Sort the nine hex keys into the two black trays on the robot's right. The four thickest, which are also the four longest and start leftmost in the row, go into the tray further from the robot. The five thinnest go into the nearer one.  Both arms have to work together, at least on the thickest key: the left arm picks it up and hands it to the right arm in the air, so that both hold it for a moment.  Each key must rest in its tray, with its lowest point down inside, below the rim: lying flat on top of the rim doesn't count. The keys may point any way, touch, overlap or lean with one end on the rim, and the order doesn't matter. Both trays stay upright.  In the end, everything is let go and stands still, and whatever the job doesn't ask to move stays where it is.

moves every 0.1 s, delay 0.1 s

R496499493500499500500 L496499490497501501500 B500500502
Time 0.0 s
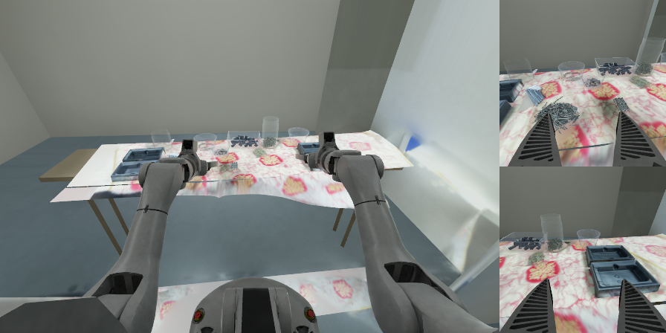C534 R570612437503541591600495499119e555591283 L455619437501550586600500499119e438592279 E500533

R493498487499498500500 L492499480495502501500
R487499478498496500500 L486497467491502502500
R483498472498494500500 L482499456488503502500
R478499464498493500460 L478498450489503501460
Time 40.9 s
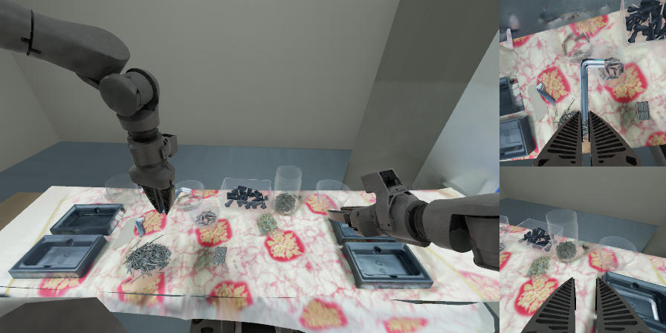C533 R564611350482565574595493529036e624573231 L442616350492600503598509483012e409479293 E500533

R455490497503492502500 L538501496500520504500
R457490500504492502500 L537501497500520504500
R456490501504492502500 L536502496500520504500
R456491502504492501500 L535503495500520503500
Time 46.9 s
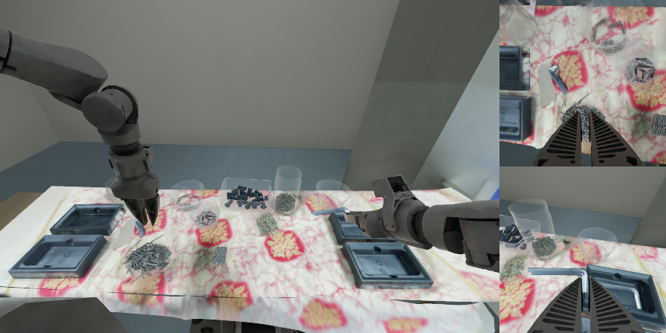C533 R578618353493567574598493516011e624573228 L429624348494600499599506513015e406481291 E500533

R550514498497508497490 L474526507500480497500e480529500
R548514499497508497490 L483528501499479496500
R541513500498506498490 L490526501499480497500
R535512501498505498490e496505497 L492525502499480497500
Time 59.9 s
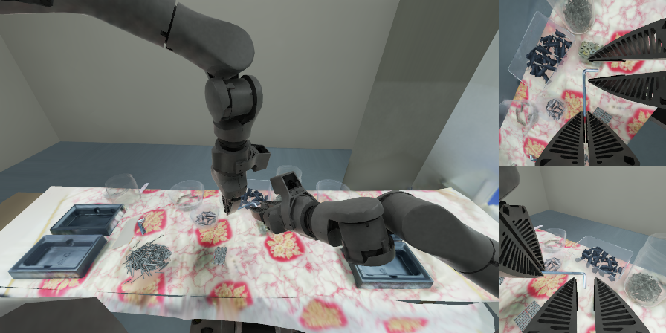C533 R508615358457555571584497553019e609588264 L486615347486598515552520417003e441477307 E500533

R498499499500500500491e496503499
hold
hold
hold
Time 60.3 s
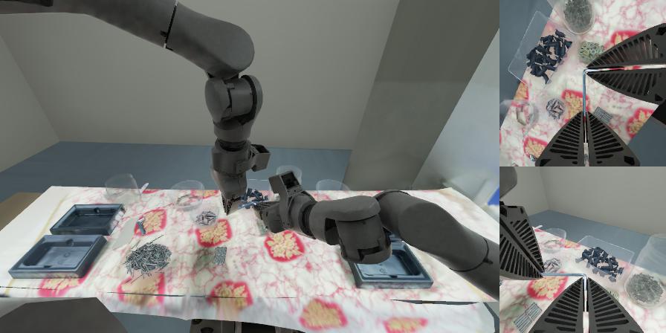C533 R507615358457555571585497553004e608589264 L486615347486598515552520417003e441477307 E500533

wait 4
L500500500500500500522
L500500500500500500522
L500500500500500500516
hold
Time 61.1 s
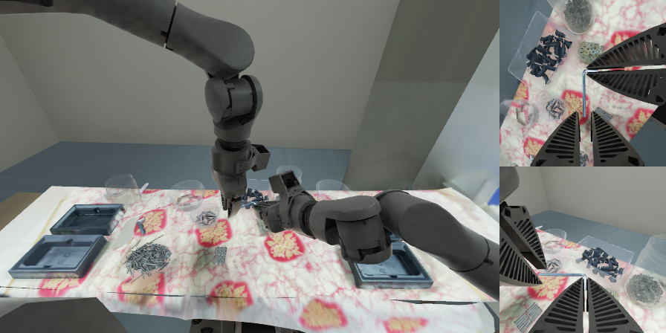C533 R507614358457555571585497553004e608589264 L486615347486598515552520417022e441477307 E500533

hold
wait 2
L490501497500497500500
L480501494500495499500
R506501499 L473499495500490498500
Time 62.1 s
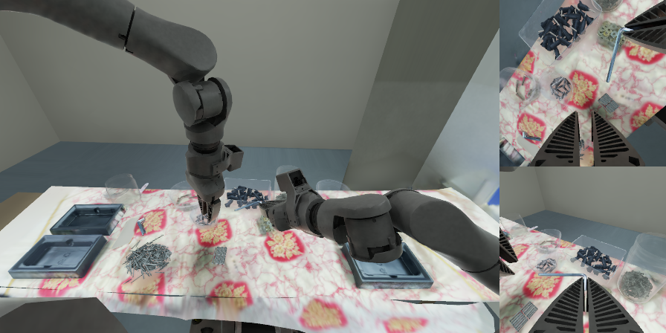C533 R513614358460556572587498550004e611587262 L471617345486598510571518432024e430476303 E500533

R541505491497507498496 L473499506501480496500
R546506491497508498496 L474499507500480496500
R548509489496508498496 L473498507500480497500
R548511488495507498496 L472499509500480497500
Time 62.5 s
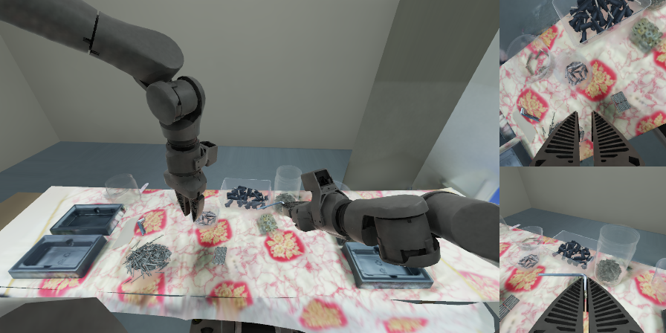C533 R528613357468558575591497541004e619581255 L461618346487599507586514451024e422477300 E500533

R547513486495507498496e515479466 L471499510500480497500
R547516485494508498496e506489463 L468501511501479497500
R547519484493508499496 L467501511501479496500
R547517487494507499496 L462503512500480496500e487503493
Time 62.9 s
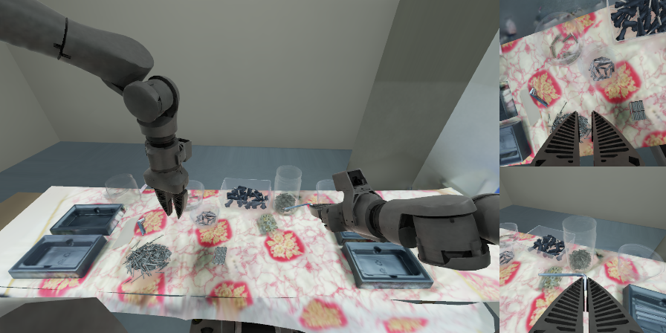C533 R551613356480562576596496529004e626572242 L447619350489599502598511481024e415479297 E500533

R546518487495508499496 L457505515500480497500e488505495
R547517490495508499496 L452508520501482497500
R549514494496508499496 L447514520501484497500
R549514496496508499496 L450522515499483498500
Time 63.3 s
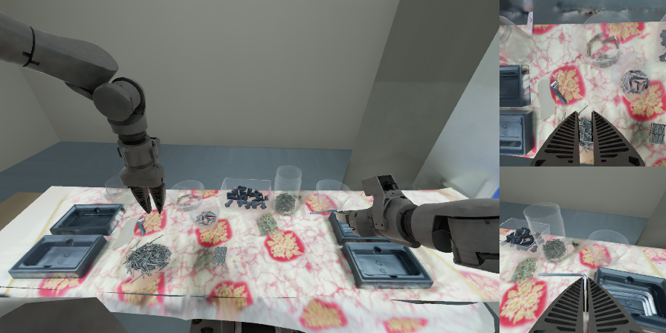C533 R571618353489566574598495518004e625572231 L428622358494600501599506508024e409483296 E500533

R549514496496508498496 L458526513499482498500
R548514498497507498496 L473527507499481497500e490527507
R546514500498507498496 L482526504499480496500e489526505
R541514501498506499496 L488526501499479496500
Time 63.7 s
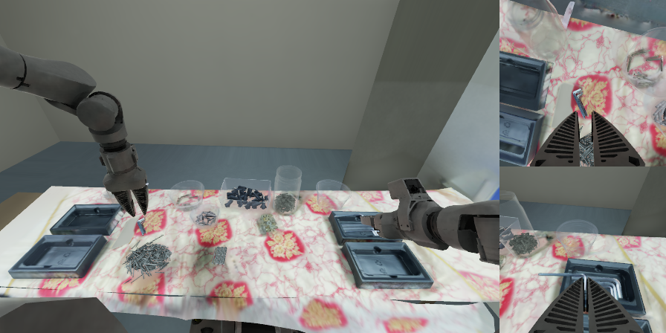C533 R588621353497569572599494509004e624572226 L414630364496600499596504529024e406491298 E500533

R535511502498505499496 L491524501499479497500
R527509501498504499496 L495520500499482498500
R520507501 L496518500499485498500
R511503502 L498515497499489498500
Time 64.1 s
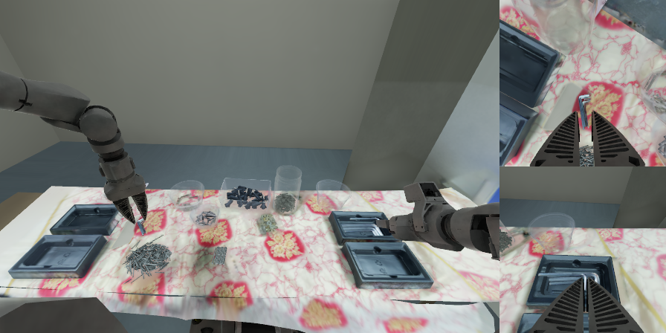C533 R601626354503571570600494502004e623572224 L410638366501600498584500554024e403499300 E500533

R504502500e498504501 L496516492498491499500
L500508496499495499500
L500505495
L501501498
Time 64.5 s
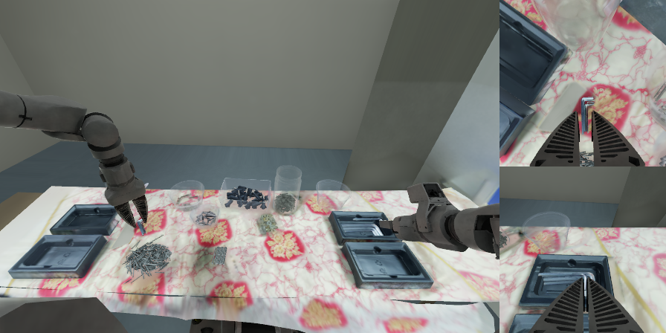C533 R604627354504571570600493501004e623573224 L409643366502600498577500564024e398506297 E500533

L502500499
hold
hold
hold
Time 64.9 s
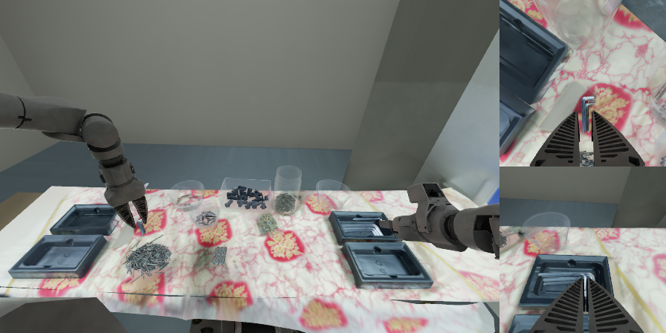C533 R604627354504571570600493501004e622573224 L409643366503600497577500564024e398506297 E500533

R500508503 L502501501
R501515507 L502502501
R502517508 L501504500
R502518508501501499496 L501505501
R502517506 L500505501
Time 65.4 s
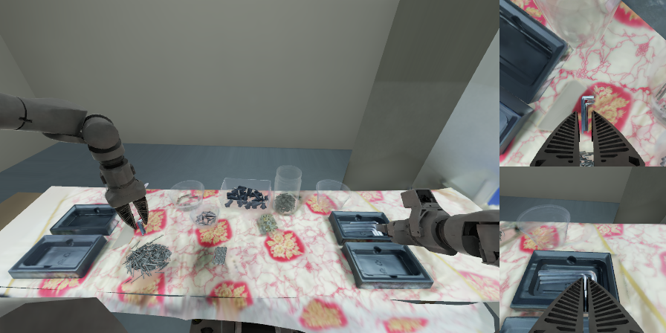C533 R604634356504572570600492502004e622574224 L410644366503600497576499565024e398507297 E500533

R502513504 L499505501
R501507502 L499503501
R501501502 L499502501
R501499502 L499502502
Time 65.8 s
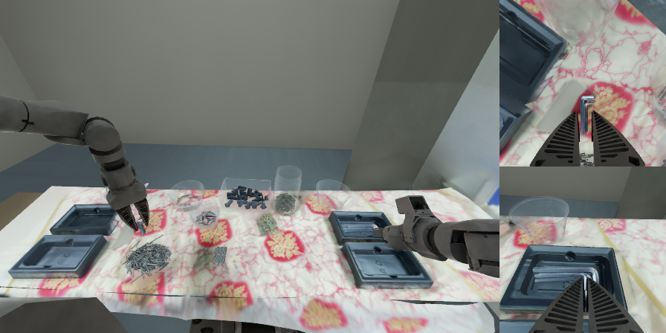C533 R604639357505571570600492501004e621575224 L410645366504600497576499565024e398507298 E500533

L499503501
L498502501
L498501501
L498501501
L498501501
L498501501
L498501501
L498501501
L498501501
L498501501
L498501501
L498501501
L498501501
L498501501
R500500500500500500514 L498501501501500501476
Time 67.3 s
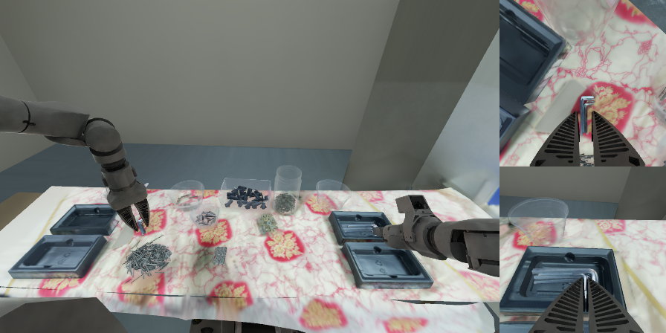C533 R604639357505571570600492501004e621575225 L410646366504600497576499565024e398508298 E500533

R500500500500500500509 L498501501501500501476
R500500500500500500506 L498500501500500500494
L498500501
hold
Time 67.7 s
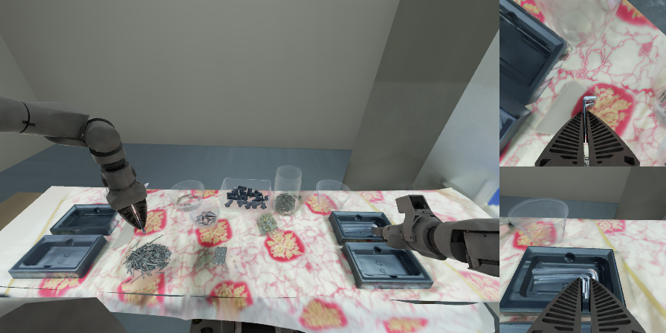C533 R604639357505571570600492501012e621575225 L410646366503600498576499565004e398508298 E500533

hold
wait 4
R500494499 L501498500
R500487498 L500496500
R501480497 L501492501
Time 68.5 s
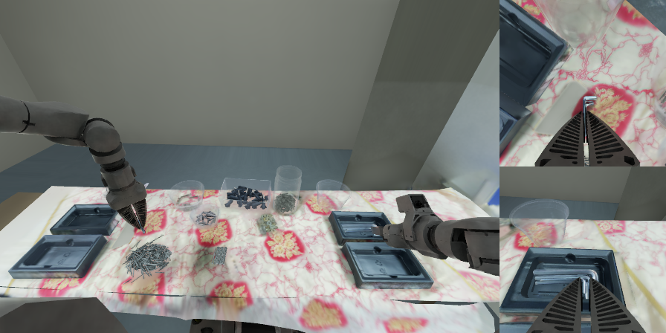C533 R604637357505571571600492501012e622575225 L409646366503600498576499565004e398507298 E500533

R500478494 L503487502
R500475494 L508484504
R499473493 L510485504
R500484495 L511491502
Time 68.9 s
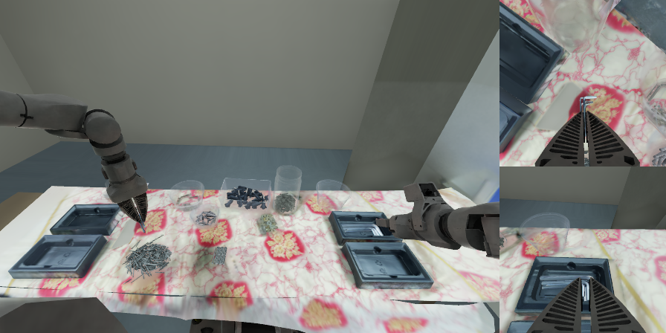C533 R604628356505571571600492501012e623573226 L411641368503600498576499565003e397507297 E500533

R500496497 L511494501
L507499499
L503500499
hold
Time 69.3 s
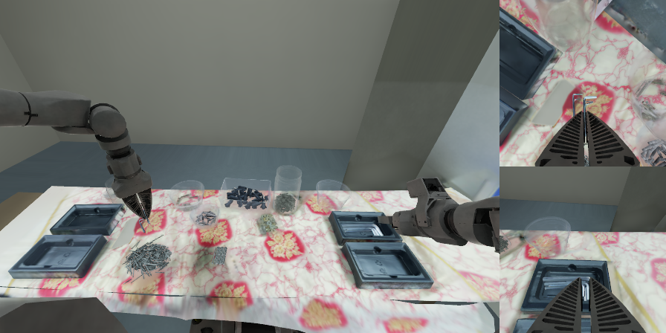C533 R604624356505571571600492501012e623573226 L415637369503600498576499564003e396508296 E500533

hold
hold
hold
hold
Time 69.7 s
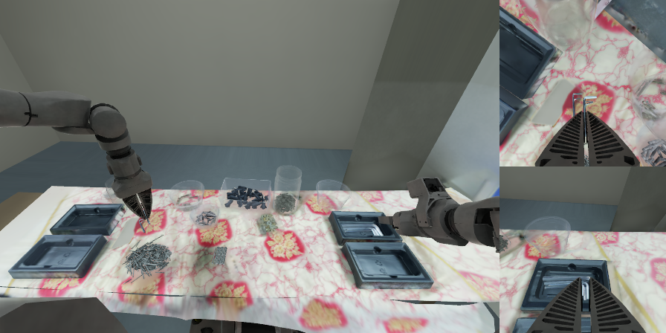C533 R604624355505571570600492501012e623573226 L415637369503600498576499564003e396508296 E500533

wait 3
R507494498500502500500 L500495500501504499497
R513488495501503501500 L501491500502509498497
R525487489502505501500 L505485500504514498497
R533490483502507501500 L509481499504517497497
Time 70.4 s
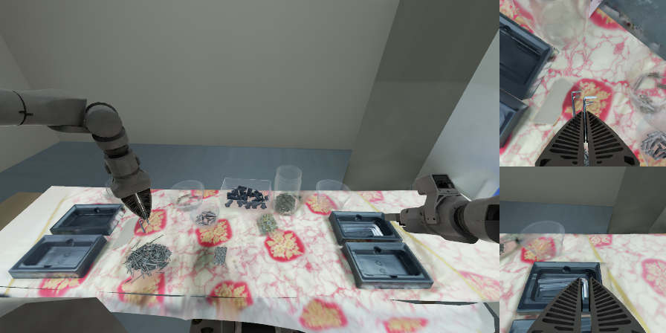C533 R609620354508570571600492497012e623573224 L416636368505600499581496558003e395508294 E500533

R544492479503510501500 L520479496505519496498e498483491
R551492477503511501500 L527479493505519496498e498481490
R552494474503511501500 L544473493506519496497
R553495475504511501500 L555477486505519497497
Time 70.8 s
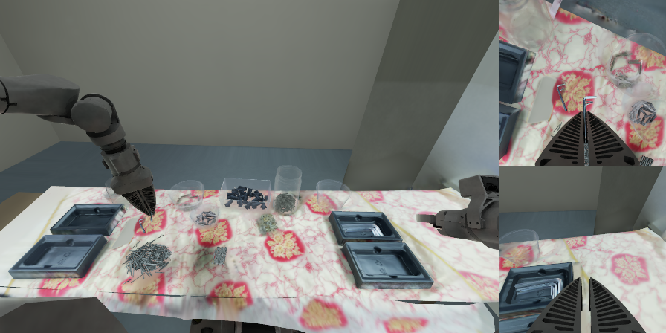C533 R627614347516566573598494484012e618574214 L426628364511599503593489535003e394503290 E500533

R548497477503511502500 L562482482504516497497
R543497480503510501500 L564485483504513497497
R533497486503507501500 L565489481503510498497e511483506
R525499489502505501500 L566491480502509499497e518480512
